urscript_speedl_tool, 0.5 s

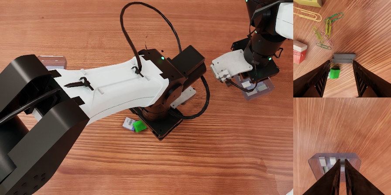R 246 683 342, 1 100 0, -36 0 93, 12. L 26 685 222, 2 100 1, 68 0 -73, 58. Camera 701, 1 92 38, 100 -1 0

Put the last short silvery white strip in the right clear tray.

speedl(in_tool([-0.001, 0.003, -0.001, -0.01, -0.01, 0.00]), a=5) # right
rq_move(240) # right
speedl(in_tool([0.000, 0.000, 0.000, 0.00, 0.00, 0.00]), a=5) # left
rq_move(94) # left
